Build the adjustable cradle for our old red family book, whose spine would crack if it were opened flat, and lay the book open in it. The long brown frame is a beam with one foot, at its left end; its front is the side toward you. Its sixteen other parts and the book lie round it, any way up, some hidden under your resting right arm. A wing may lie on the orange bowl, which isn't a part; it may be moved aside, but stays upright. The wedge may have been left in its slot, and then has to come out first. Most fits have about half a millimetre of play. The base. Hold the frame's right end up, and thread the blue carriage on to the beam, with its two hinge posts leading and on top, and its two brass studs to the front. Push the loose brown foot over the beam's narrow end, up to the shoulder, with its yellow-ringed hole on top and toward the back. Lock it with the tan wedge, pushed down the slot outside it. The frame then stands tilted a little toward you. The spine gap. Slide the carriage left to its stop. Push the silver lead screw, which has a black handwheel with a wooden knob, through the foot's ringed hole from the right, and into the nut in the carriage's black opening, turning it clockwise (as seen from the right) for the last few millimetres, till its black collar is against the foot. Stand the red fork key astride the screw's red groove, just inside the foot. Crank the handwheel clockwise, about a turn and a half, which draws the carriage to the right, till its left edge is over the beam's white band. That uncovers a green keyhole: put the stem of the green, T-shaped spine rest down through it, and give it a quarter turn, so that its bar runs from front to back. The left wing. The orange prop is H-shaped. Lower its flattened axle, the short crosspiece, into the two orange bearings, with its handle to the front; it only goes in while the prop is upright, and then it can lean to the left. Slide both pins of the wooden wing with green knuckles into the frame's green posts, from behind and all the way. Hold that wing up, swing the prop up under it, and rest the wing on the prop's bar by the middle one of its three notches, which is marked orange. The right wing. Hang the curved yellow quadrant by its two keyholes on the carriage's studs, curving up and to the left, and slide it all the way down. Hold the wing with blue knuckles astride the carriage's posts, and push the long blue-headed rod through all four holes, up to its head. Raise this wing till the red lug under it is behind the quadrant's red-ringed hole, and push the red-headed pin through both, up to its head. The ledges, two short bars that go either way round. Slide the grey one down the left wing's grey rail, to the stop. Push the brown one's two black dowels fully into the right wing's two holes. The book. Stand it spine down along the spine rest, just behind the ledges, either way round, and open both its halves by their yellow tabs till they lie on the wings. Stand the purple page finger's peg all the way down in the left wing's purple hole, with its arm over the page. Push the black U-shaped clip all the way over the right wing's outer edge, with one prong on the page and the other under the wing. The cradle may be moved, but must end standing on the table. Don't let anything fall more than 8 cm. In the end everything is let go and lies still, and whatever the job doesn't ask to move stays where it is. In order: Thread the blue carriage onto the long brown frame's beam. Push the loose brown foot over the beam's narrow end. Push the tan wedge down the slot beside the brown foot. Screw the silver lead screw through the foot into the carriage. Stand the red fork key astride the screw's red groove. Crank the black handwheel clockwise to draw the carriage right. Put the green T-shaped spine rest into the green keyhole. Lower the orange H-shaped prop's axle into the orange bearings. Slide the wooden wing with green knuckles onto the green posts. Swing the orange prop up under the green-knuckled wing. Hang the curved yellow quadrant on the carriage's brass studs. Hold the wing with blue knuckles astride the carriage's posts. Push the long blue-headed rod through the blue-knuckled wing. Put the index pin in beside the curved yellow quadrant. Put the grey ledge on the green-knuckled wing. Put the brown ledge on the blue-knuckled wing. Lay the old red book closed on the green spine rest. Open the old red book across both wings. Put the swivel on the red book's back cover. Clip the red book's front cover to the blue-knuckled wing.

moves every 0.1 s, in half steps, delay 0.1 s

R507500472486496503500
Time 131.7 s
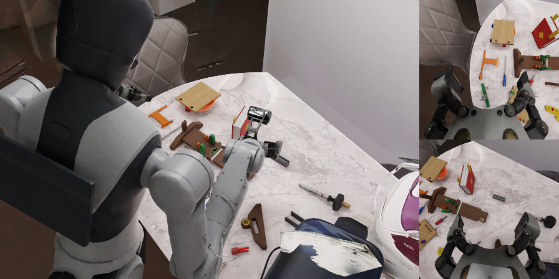C546 R542804541529557577593502464121e492800429 L440802602551559562577500436121e368796501

R515500443472492507500
R507488446468492504500
R490486458468492504500
R465484474470490506500e668432457
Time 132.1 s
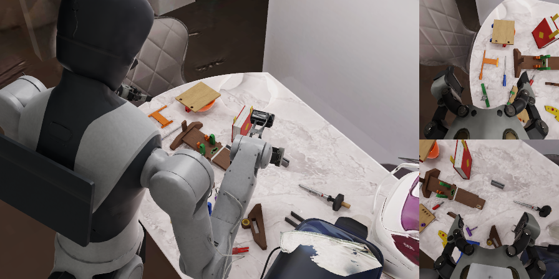C546 R541805531521573565595500469121e501797429 L440802602551559562577500436121e368796501

R455484478470490506500e739370433
R454496464460486498500e736328462
R456496462458486496500e685322510
R461490478466488494500
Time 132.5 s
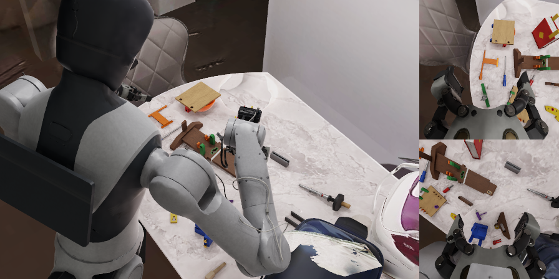C546 R528804527509587548597504476121e534778426 L440802602551559562577500436121e368796501

R460486494476492495500
R458486502480492499500
R466488506486494499500e533430558
R477490511492498496500
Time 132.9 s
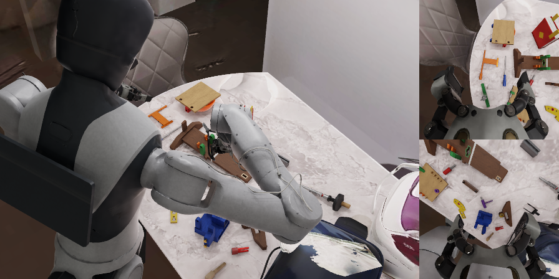C546 R517803524505595531598500482121e551757437 L440802602551559562577500436121e368796501

R477492513496498498500
R476494509496498500500
R480496505496498500500e505474528
R484496505496498500500
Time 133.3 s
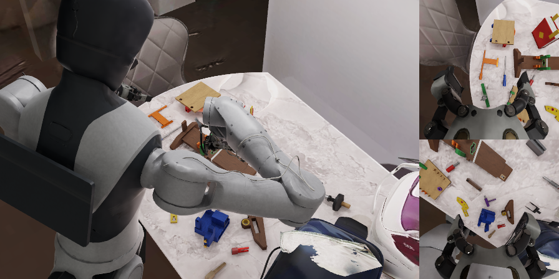C546 R512802525505596527599499484121e553751444 L440802602551559562577500436121e368796501

R490496507
R488498505496500500500
R486500505e503474522
R488498505498498500500e505472520
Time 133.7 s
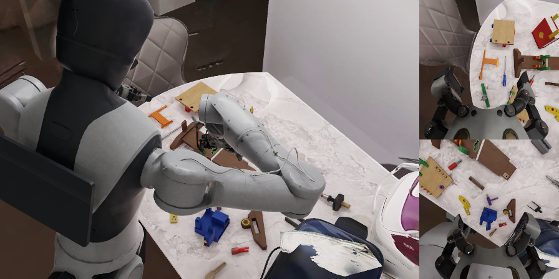C546 R509802526505597524599499484121e553748448 L440802602551559562577500436121e368796501

R498496504
R502498504
hold
hold
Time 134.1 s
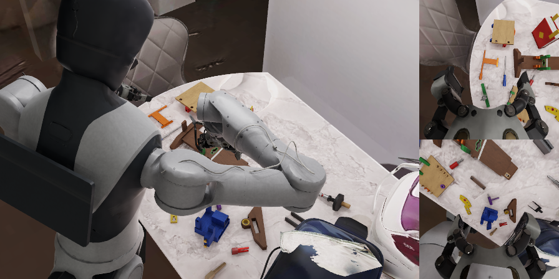C546 R508802526505597524599499485121e554744450 L440802602551559562577500436121e368796501

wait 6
R520488495504504498500 L515508475500510500460
R540476490510508497500 L529518448500522498460
R549468487514508495500 L537524436500526498460
R532480490508506498500e506470466 L520516461500514500460
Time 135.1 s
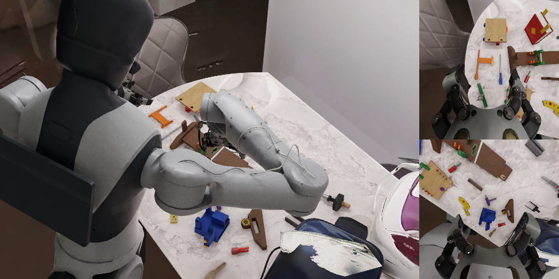C546 R513799526507596528598498482121e554743445 L444804596558558557570499429083e366796499

R529482488506506498500e506468466 L520514461500516498460
R546472490510508493500 L529516446500522498468
R551468487512508493500 L535524436498524500484
R530480490508504496500 L522512461500516498495
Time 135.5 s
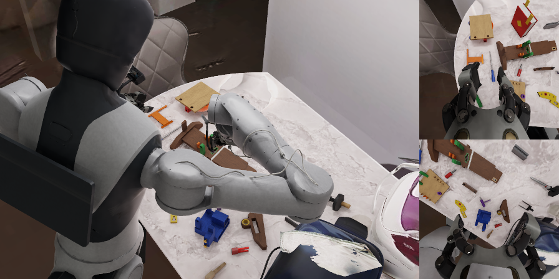C546 R520794524510594533597497477121e555738437 L449807586566558548560499420033e362795495

R510492493 L522512461500516498500
L529518446500522498500
L535524436500526498500
Re502484498 L518518461498514500500
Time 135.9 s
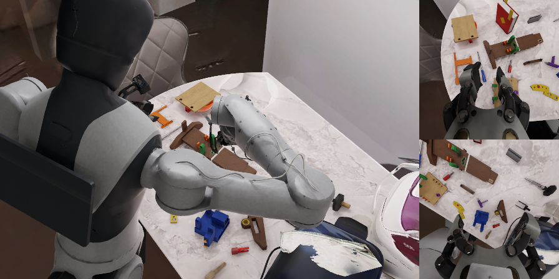C546 R523793523512593535597497476121e555737434 L455809576573556539548499412031e359794493

Re502482498 L520518461498514500500
R504498500 L531520446500522498500
L535526436500526498500
L518518461500516500500
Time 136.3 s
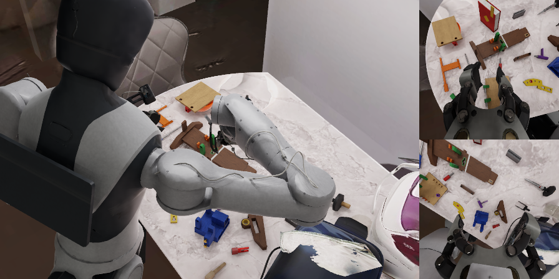C546 R523792523512593536597496476121e555735433 L461813567578555528535498406031e357793492

L518518461498516500500
L529520446500522500500
L537522436500526500500
L522512463500516498500
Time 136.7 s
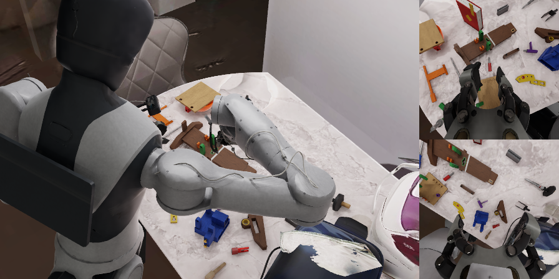C546 R523792523512593536597496476121e556735434 L466817556582555517521498402031e355792493

Re500486498 L520514465500514498500
Re502484498 L529520448500522500500
R504498500 L535522438500526498500
L522512465500514498500
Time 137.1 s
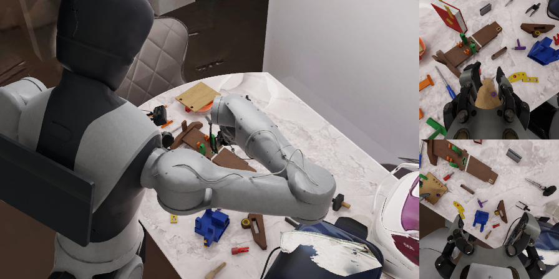C546 R523793523512593536597497476121e556734433 L471820547584554505507498400031e356793495

L520514463500514500500
L529518448502522500500
L535522438500526498500
L522512465500516498500
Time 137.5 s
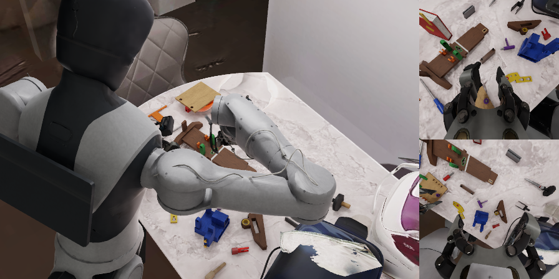C546 R523793523512593536597496476121e556733433 L477823537584553493493498400031e357793497

L522512465500516498500e501502528
L531516448502522498500e506502538
L535524436502526500500
Re500486500 L520514461500516500500
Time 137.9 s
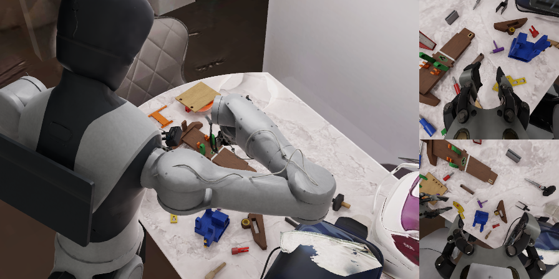C546 R523793523512593536597496476121e556733433 L482826527583552482479499402031e359794502

Re500486500 L522512463500514498500
L529516448500522498500e516502541
L535520438500526498500e523502551
L520514467502516500500
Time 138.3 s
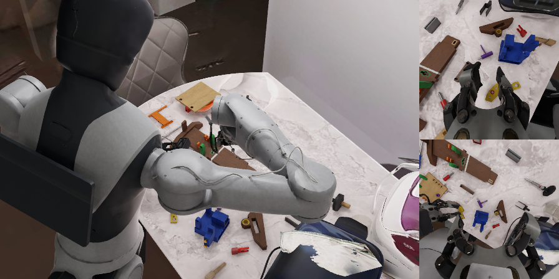C546 R523793523512593536597496476121e556732433 L488829517581551470466499406031e362795507

L518514469502514500500
L522514465500514498500
L522512463500514498500e520498535
L519510471500512500500e516496541
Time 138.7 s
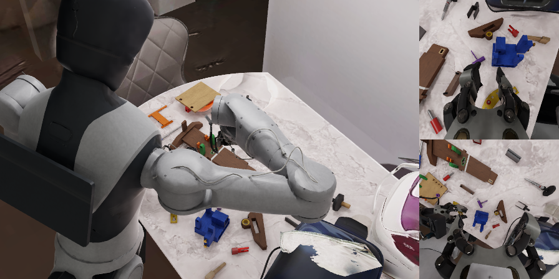C546 R523793523512593536597496476121e556732433 L492832510578550462456499410031e366795511

L513510479502510500500
L509508487500506500500
L509506489
L512506491e507496522
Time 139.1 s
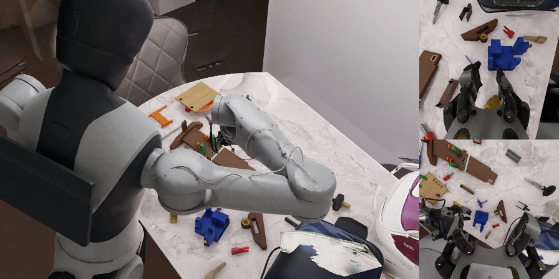C546 R523793523512593536597496476121e556731433 L494834506575550458451499413031e369795516

L512506491e507494526
Re500488500 L508510494
Re500488500 L508508494
L510506493
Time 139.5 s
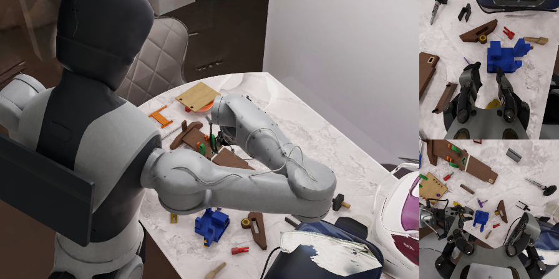C546 R523793523512593536597497476121e556731433 L496835505575550457451499413031e370794519

L508504496
L504502498e505498510
Le501498510
hold
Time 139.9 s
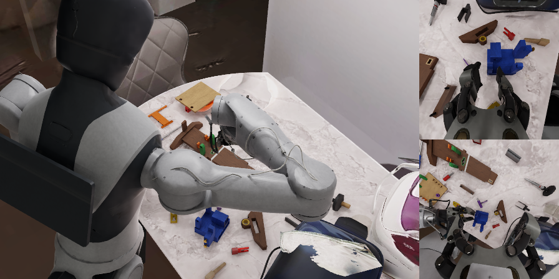C546 R523793523512593536597496476121e556730433 L498835504575550457451499413031e372794519

hold
hold
L506508494502502500500
L509512489
L509508489
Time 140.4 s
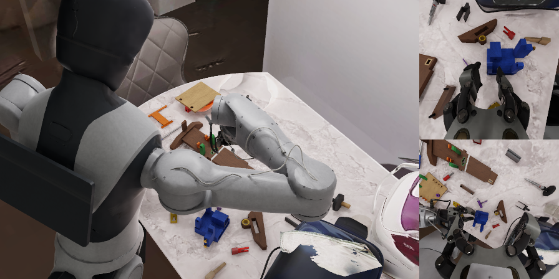C546 R523793523512593536597496476121e556730433 L498837503575550457451500413031e372794520

L510506493
L512506493
L512506493
L510506493e511498509
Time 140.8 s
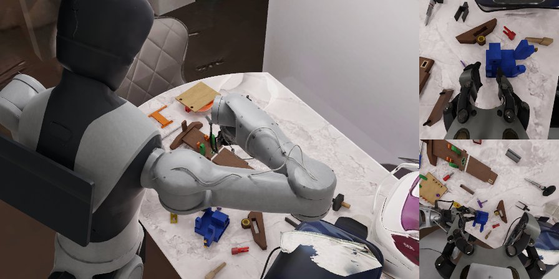C546 R523793523512593536597496476121e556730433 L500838502575550457450500413031e374794520

L510506495e511498511
L508506496
L506504496
L504500498
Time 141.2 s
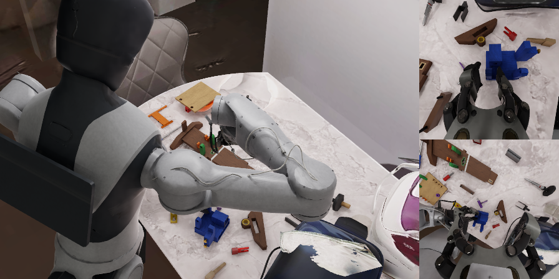C546 R523793523512593536597496476121e556730433 L502839501575550457450500413031e376794521

hold
hold
L502498500500502500470
L502498500500502500470
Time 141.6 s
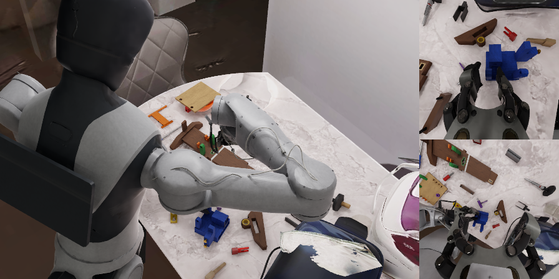C546 R523793523512593536597496476121e556730433 L502839501575550457450500413024e376794521

L502500500500500500483
L500500498500500500488
L500500498500500500488
L500500498500500500488
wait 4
L498478502
L494456504
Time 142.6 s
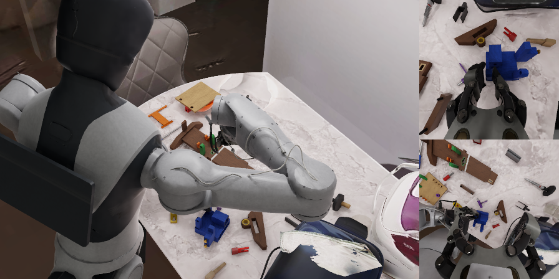C546 R523793523512593536597496476121e556730433 L502839501574551457450500414013e376794521

L477454525498504502490
L458468542498510508490
L453478557503508510490
L461476562505510512490
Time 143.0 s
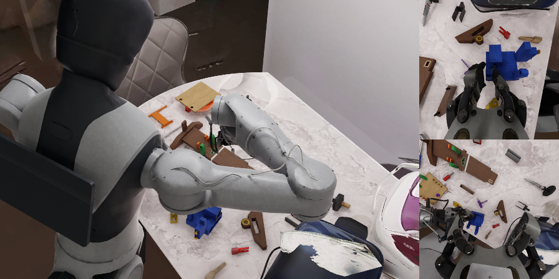C546 R523793523512593536597496476121e556730433 L495833505570554452446496416013e373792525

L463480564505514516490e498466576
L471480566505512514490e502460582
L482486571509512520490
L496486574511514525490
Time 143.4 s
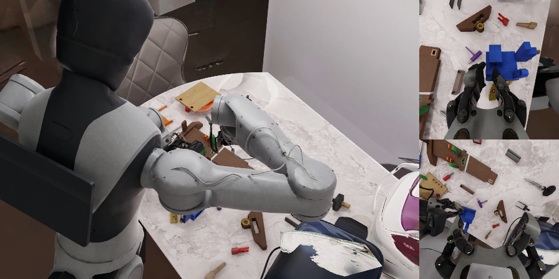C546 R523793523512593536597496476121e556730433 L488829516558563448439491421013e373786538

L507484558511510515490
L515480555511506513490e539452558
L513478561513506519490e547442564
L516472575517506519490
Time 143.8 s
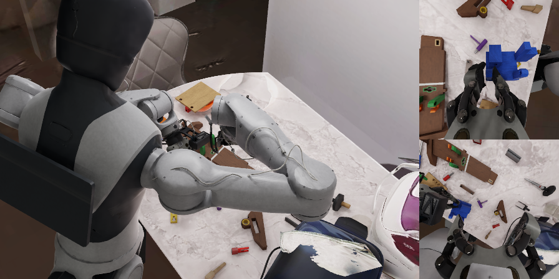C546 R523793523512593536597496476121e556730433 L488827528544574449435487425013e381779549

L521468565515502515490
L523464563515500513490
L525462563513500513490
L535458558513498511490e556428535
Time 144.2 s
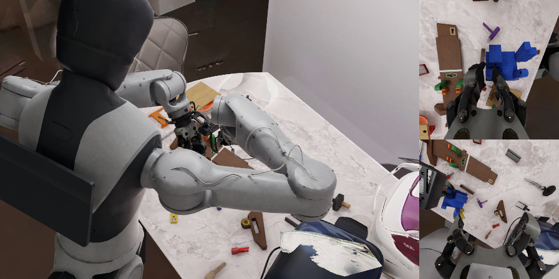C546 R523793523512593536597496476121e556730433 L491822541533584456435487425013e392768557

L543456552515498509490e560422533
L543456552517498511490
L550456539515496509490
Re500488500 L558456529512496505490
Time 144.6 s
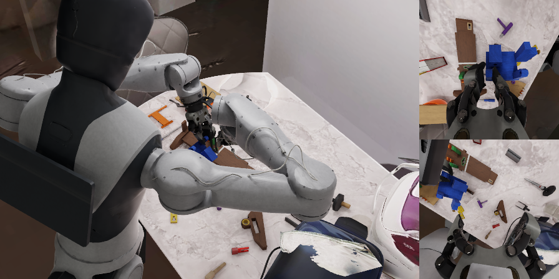C546 R523793523512593536597496476121e556730433 L499814551527590465438488422013e404756561

Re500488500 L555460523510496505490e564434497
L537472516506496504490e540440502
L529478517506498502490
L529482511504498502490
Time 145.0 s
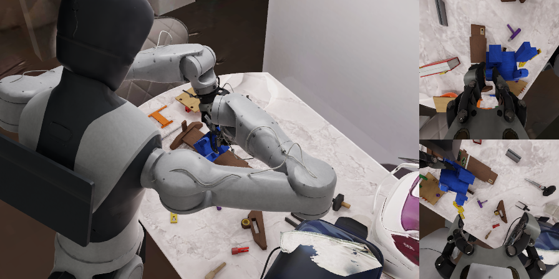C546 R523793523512593536597496476121e556729433 L508808555524593471440491420013e415746560

L532478502504498502490
L526482503e528466491
L520486503504498500490e520466495
L515488511
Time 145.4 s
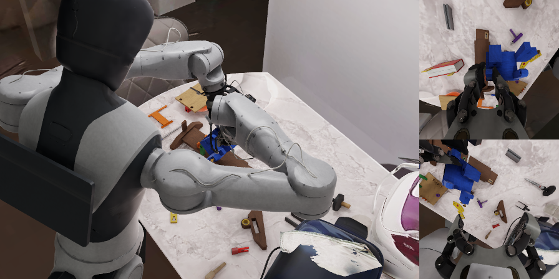C546 R523793523512593536597496476121e556729433 L513805555523594474441492419013e421741558

L514488505
L514488501
L514488501502498500490
L514488503e518476491
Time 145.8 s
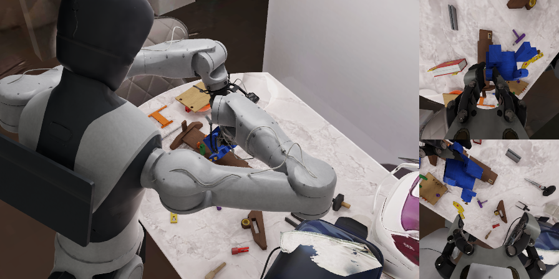C546 R523793523512593536597496476121e556729433 L516804556523594476442493419013e423738557

L510490503e514476495
L504494506
L502496502
L502496500
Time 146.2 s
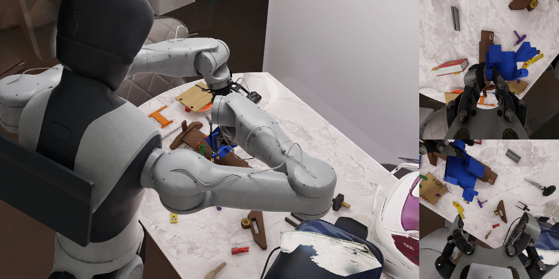C546 R523793523512593536597496476121e556729433 L517803556523594477442494418013e425736556

L502496502
L502496502
L502496502
L502496500
L502496500
L502496500
L502496500
L502496500
L502496500
L502496500
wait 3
R523498485502486494460
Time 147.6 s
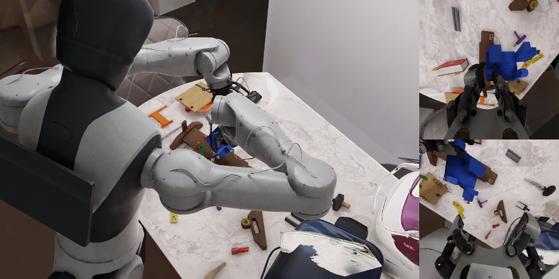C546 R523793523512593536597496476121e555729432 L517803556523594476442494418013e425735556

R548496469503472486460
R560498461503472482460
R554498463503474482460
R544500468503472482460
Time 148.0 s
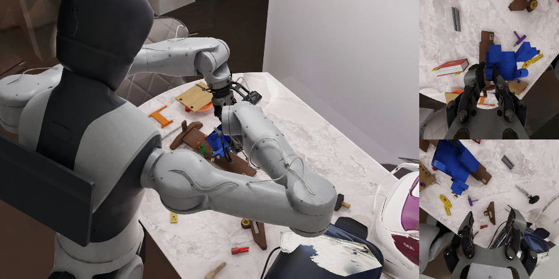C546 R531792518514590541599486496070e553730421 L517803556523594476442494418013e425735556

R539502472505472482473
R531502476505472482489 Le502488500
R525504479503470482500 Le502486500
R519506481503470484500 L496502506
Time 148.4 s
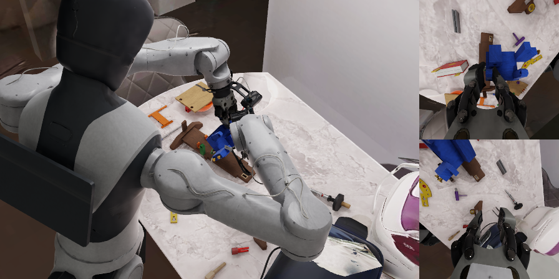C546 R538791514517586548594471518036e549732408 L518802556524594476442493419013e425734556

R515508483503472484500 L496502502
R509510485503472482500 L498502502
R505510488503470482500
R501510490501470484500
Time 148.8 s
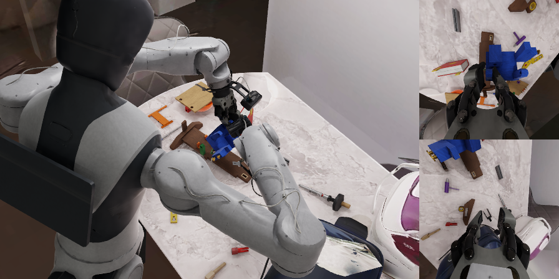C546 R541792512517582555582458538036e544734401 L517802556524594476442494418013e425734556

R502510492501470484500
R498510494503470482500
R496512492503470482500
R492514494501468484500
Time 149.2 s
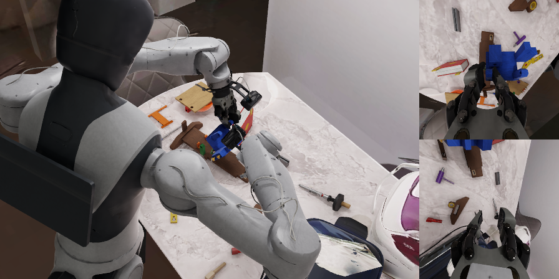C546 R541793512514578561564446554036e541734396 L517802556524594476442494418013e425734556

R494514494501470484500e489488487
R496512496503472482500e491486488
R496514494501470482500
R494514494501470482500
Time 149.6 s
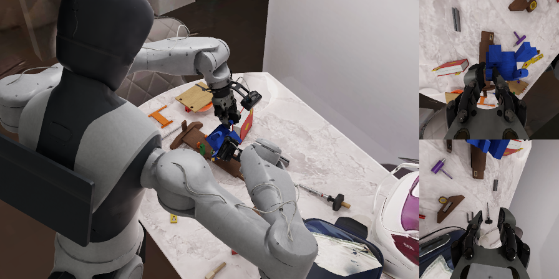C546 R539795513509574566542437565036e539733393 L517802556523594476442494418013e425734556

R496512498503470482500
R492516498501470482500
R492516498501472482500 Le502490500
R486516501501470482500 Le502490500
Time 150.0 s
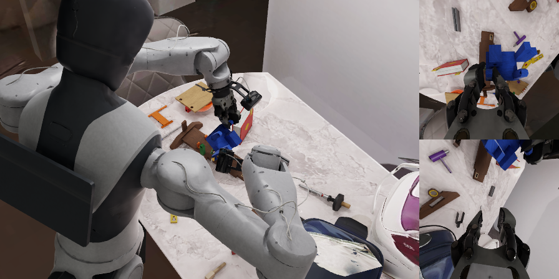C546 R537796514503571570516430570036e538732392 L517802556524594476442494418013e425733556

R482516503501470482500
R478516507503470482500
R474516509503468484500
R469518514501468484500
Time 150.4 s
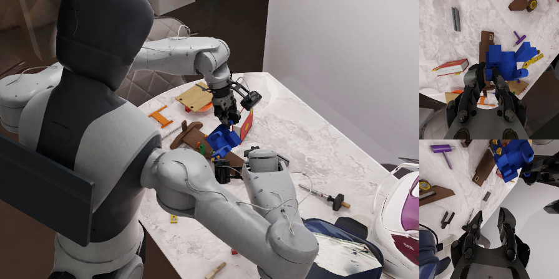C546 R532798515497569572489428569036e539732394 L517802556523594476442494419013e425732556

R465518518501470482500
R453518520503468482500
R449518523503468482500
R441520527503468482500
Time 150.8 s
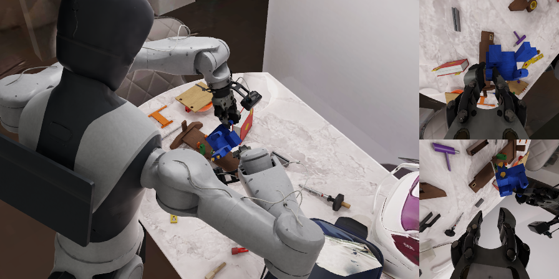C546 R525801520490568572464430561036e543732399 L517802556523594476442494418013e425732556

R440520531503468484500
R459516520501480490500
R469516518500486494500
R471518522500488492500
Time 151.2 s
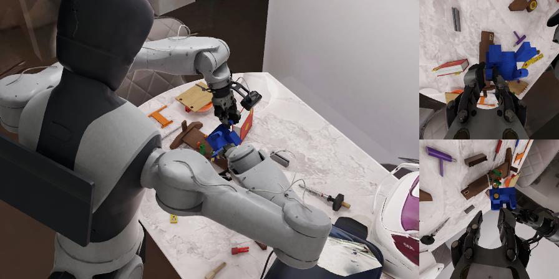C546 R515803525483568571447433551036e548734408 L517802556523594476442494418013e425732556

R473516521500490492500
R477514515500492494500
R483514513500492496500
R492510506
